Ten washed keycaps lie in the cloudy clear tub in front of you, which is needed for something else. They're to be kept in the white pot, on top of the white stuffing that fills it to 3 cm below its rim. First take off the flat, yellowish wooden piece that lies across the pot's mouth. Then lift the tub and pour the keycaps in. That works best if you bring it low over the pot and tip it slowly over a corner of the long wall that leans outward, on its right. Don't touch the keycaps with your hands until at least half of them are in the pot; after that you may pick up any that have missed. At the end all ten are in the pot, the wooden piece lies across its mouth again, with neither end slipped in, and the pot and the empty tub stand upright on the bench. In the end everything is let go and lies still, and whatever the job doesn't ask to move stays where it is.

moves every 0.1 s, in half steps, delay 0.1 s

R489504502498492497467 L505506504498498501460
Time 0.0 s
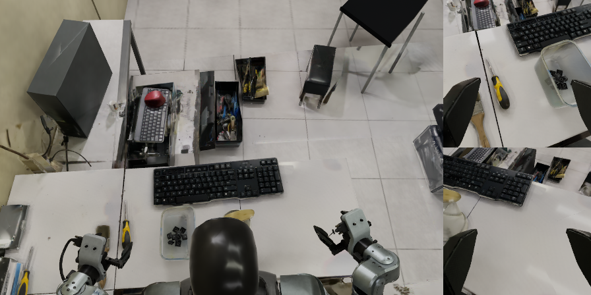C563 R567714309462557573590504543082e574710245 L433717298525556579596495473082e439716235

R479508504498486492467 L509512506499496503460
R470510504498480489480 L511516510499494506468
R465510505497478488500 L511518510497494507488
R466510507497478488500e517476497 L511518510497494507500e505500492
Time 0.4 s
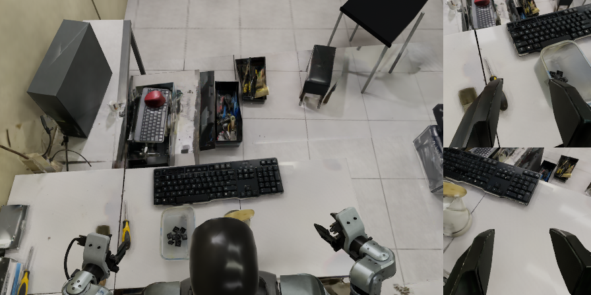C563 R563715309458559569587503550050e575710245 L434719299523557579597495475039e440717235

R468510505497478488500e518472496 L511518510497494507500e506500491
R464510503496476490500 L518516510498498504500
R466508507498478492500 L516516511499496506500
R465510505498478489500 L517518508
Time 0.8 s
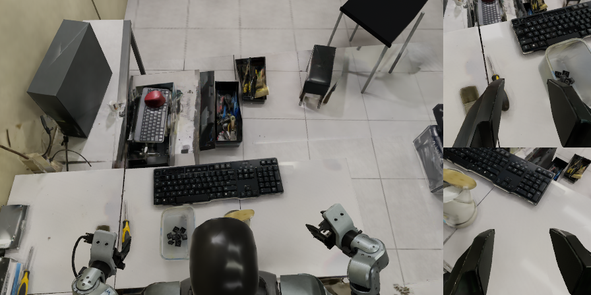C563 R558717310454564562579498561050e577706246 L435722301517559579598499480038e440717234

R468510505498480489500 L518514510500498504500
R468512505497480488500e516480514 L516512514501498506500
R468512505497478488500e518476517 L520514514500498504500
R464512503496476490500 L520514514500498504500
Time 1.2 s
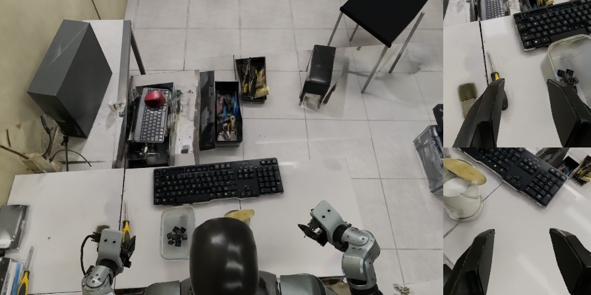C563 R552719310452568555571494570050e579704249 L437726303513561578598502483038e441714231

R467510504498480492500 L519512512499498503500
R468510505496480490500 L517512513499498503500
R470510504495480489500 L517514513500496504500
R469512503495478489500 L516516511e490474487
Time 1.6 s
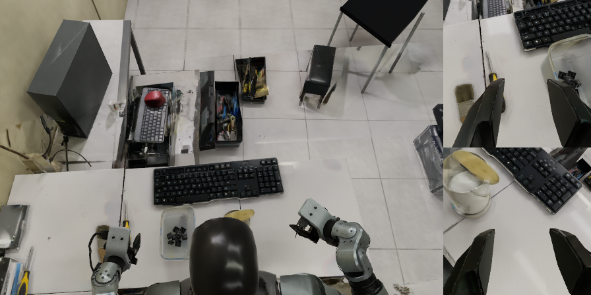C563 R547721311449572547561492579050e582701253 L439729304509562578599504485038e440712229

R471512502496480490500 L519514512500498504500
R469512503496480490500 L516512514502496503500
R470512504496480490500e510472536 L516514511499494503500
R469514503495480489500e510468539 L516516511499496503500
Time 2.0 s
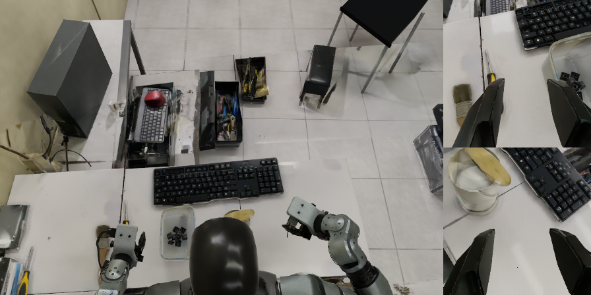C563 R541723312448576539550490586050e583698259 L441732306505563578599507488038e438708228

R469512503495480491500 L518514510499496503500
R468510505498480492500 L515516509499496503500
R470512504495480491500 L518514510499496503500
R472514503495480489500 L516516511499496503500
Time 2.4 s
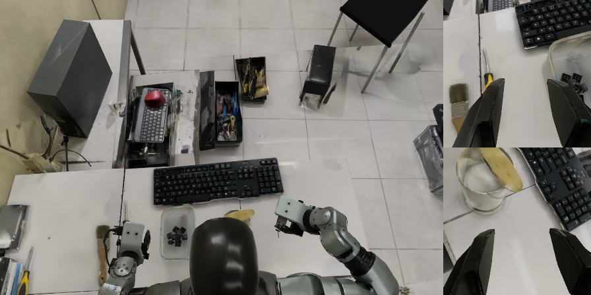C563 R535725312448580530536489593050e584694268 L443735308500564577599510491038e436707230

R474514504495482489500 L516514511498496504500
R475518501494482490500 L515516509498496504500
R473516502494482490500 L515520505496496505500
R474516504494482487500 L515522505496494505500e493504516
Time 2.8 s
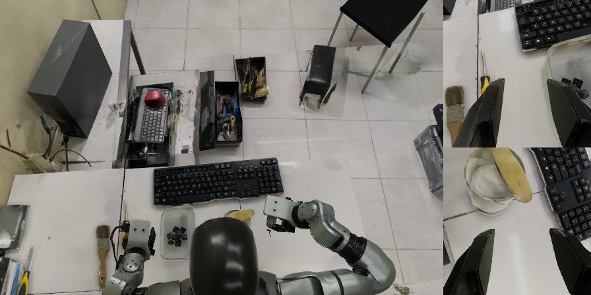C563 R529727312449584521522490597050e583691276 L446737310497564577599512493038e435709233

R477516505494482487500e484484547 L513518506498494504500e492502517
R478518506494484487500 L512516509499494503500
R478516506495482489500 L515516509499494503500
R474514507495482489500 L515518509498496504500
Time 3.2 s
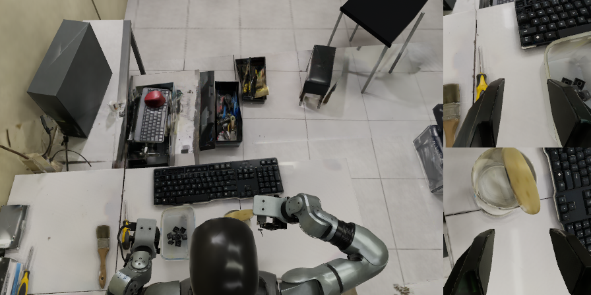C563 R525729313453587513512491599050e580689283 L447740312493565576599515496038e434711236

R478514511499482487500 L513518506498496504500
R487508510501490490500 L508514502
R492508510502492492500 L505510504498496504500e496500512
R486504511503490493500 L506510506499496506500e493500516
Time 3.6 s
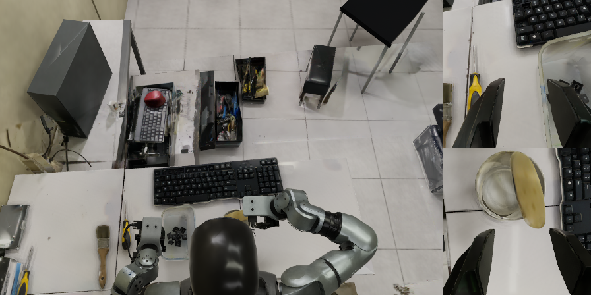C563 R521732313457590506501494600050e576690290 L449743313490566575599516498038e435714239

R481502514503486493500 L510510508
R483502515502488492500 L512510504500498500500
R485500514503490493500 L509508506501496502500
R485500514504490495500 L506506506
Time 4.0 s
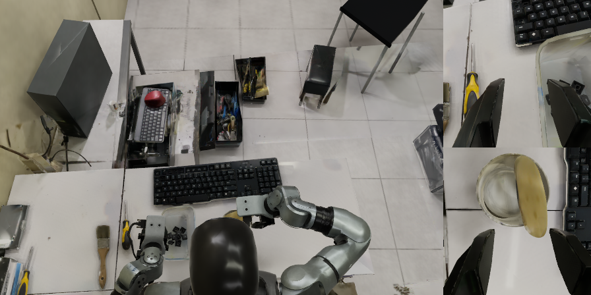C563 R518733313460592501493496600050e573689294 L451745314488566574598518500038e434714242

R488498512504492495500 L505504504500498504500
R487496513505492497500 L502504503
R488496515505494497500 L503502505
R488496515505494497500 L505504504501498502500
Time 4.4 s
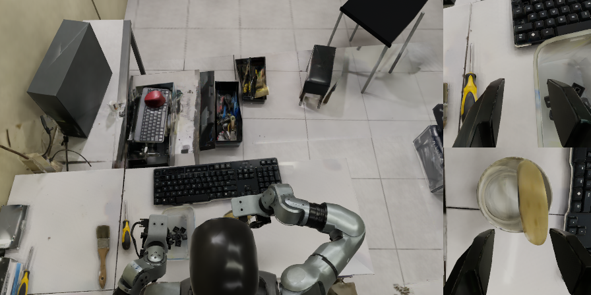C563 R516734313463593498488497599050e570689297 L452746314486566573598519501038e435716243

R488494515505492497500 L503502505e496498512
R488494515506494499500 L503502505500498504500e493496511
R488494515506494499500 L503500505
R488494515506494499500 L508500505
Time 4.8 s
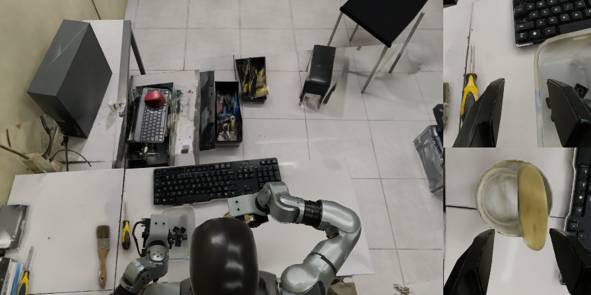C563 R515735313465594496484498599050e568689299 L452747315484566573598522502038e435716245

R489492516506494499500 L507502503502498499500
R491492515506494499500 L505500504
R488492515506494499500 L505500504
R488492515506494499500 L501498506502498503500
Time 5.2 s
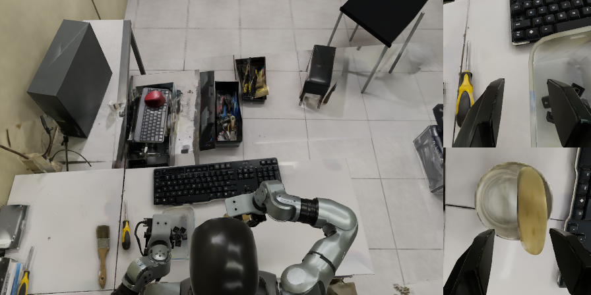C563 R514735313467594494481499598050e566689300 L453748315484567572598521502038e435717245

R488492515506494499500 L504498507
R488492515507494500500 L503500505e496498512
R488492515507494500500 L504502502e494496509
R488492515507496500500 L505500504
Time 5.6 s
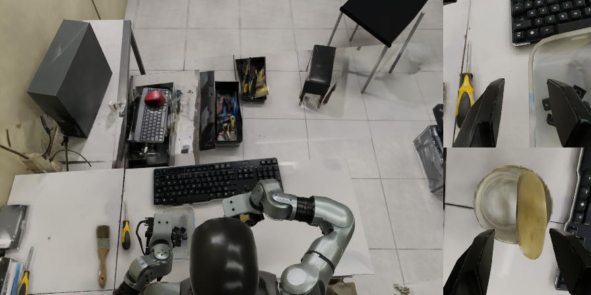C563 R513736314468595493478500598050e565689301 L453749316482567572597523503038e435718247

R491490515507496500500 L506496506
R492488514506498501500 L503496505
R494488513506498501500 L502494503
R494488513508500502500 L504496502
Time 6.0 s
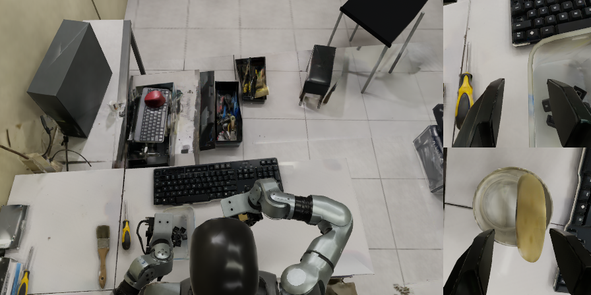C563 R512736314469595492477501597050e564689302 L453749316482567572597523503038e435717247

R494488513508498502500 L504494502
R495490510507500503500 L502494503
R495492508 L501496502
R499496506
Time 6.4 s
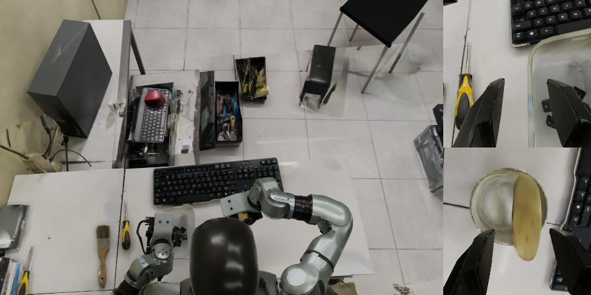C563 R511735315468595494476498597050e564688302 L453749316482566573597523504038e435718247

R499498503
hold
hold
hold
